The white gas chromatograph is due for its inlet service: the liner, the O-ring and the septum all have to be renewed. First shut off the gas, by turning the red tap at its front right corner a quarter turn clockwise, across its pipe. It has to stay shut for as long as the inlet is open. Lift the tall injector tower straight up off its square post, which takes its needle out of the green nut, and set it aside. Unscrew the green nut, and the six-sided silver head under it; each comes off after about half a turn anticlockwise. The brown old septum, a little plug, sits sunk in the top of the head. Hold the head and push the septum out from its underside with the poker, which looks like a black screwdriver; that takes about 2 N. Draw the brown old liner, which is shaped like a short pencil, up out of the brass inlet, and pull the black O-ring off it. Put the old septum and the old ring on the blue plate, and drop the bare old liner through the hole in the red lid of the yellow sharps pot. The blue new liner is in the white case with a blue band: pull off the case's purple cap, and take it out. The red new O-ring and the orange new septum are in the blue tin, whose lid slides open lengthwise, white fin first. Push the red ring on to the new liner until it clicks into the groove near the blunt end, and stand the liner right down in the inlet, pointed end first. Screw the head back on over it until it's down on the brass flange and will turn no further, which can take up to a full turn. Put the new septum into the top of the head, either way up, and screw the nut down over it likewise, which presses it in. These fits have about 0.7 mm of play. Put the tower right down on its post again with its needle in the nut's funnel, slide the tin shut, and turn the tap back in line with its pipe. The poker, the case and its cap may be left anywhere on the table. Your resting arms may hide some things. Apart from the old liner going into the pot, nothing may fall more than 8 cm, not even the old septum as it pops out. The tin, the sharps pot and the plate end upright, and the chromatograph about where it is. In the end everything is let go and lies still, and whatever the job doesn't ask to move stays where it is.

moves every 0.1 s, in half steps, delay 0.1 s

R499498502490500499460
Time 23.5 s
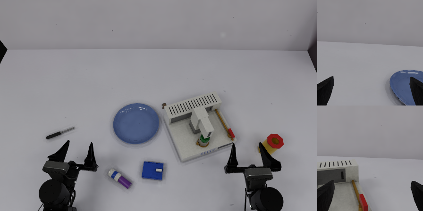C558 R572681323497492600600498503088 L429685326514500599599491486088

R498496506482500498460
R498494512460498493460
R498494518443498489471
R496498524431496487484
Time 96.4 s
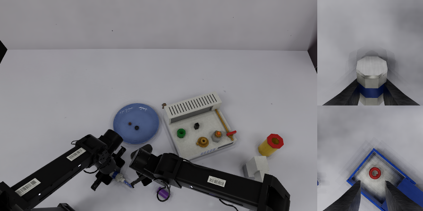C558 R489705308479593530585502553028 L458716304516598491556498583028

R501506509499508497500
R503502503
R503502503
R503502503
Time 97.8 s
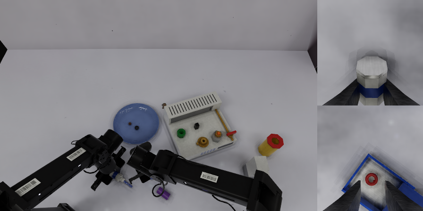C558 R489708310483594530587501549028 L458716304516598491556498583028

R497534501
R496532501
R496528501
R497524501
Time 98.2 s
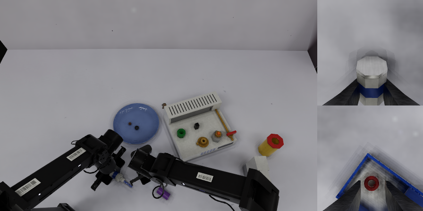C558 R489714310483594529587500548028 L458716304516598491556498583028

R497514501500498500481
R497506501500498500481
R496504499499498502490
R497502497499498502493
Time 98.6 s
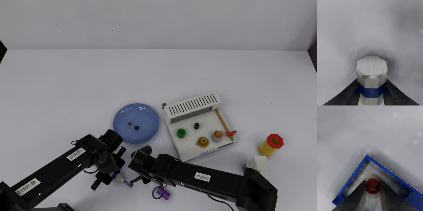C558 R489716310483594530588500548017 L458716304516598491556498583028

R499502497498498499493
R499504497498498499493
R499500497
R499494497
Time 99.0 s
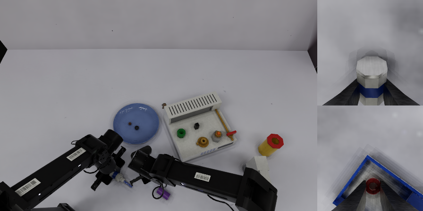C558 R489716310483594530587500548017 L458716304516598491556498583028

R499494497
R501496498
hold
hold
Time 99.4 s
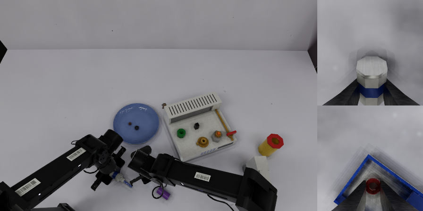C558 R489716310483594529587501549017 L458716304516598491556498583028

R500484500 L498488499498500499490
R500472500 L498478499497500497490
R506444502501504504490 L511454499484500473490
R512424502502508507490 L533432503471500448490
R535400510504524520490 L576430519465500435490
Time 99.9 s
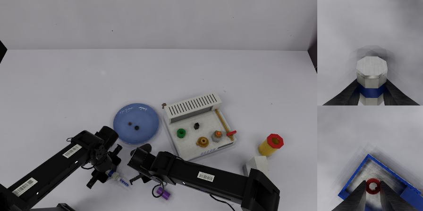C558 R489710310482594529588502548017 L455712305519597486555501584028

R557388517506540532490 L612436536464500433490
R569382521508548539490 L631438549465498429490
R571384522508550539490 L632436551465494429490
R571386522506552538490 L631432551465492429490
